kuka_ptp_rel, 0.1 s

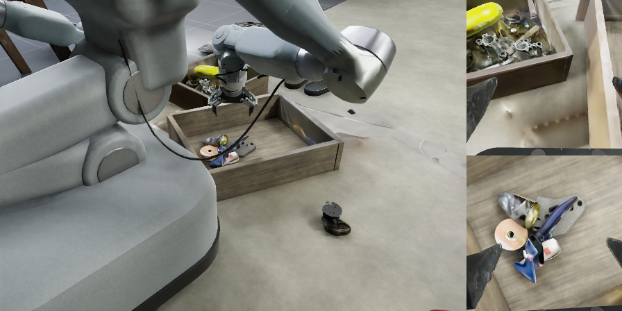R joints -24 49 -60 119 83 -40 51, 290 -1 185, 30 30 -91, 71 -71 0, 98. L joints 119 -60 -47 -114 -25 6 15, 302 325 224, 79 -22 -57, -26 -97 1, 101. Camera -429 -732 775, 57 58 -59, 71 -70 0

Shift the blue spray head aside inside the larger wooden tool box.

R: PTP_REL {A1 1.58, A2 0.79, A3 -2.68, A4 -0.80, A5 0.71, A6 1.45, A7 0.04}
R: GRIP(87.7)
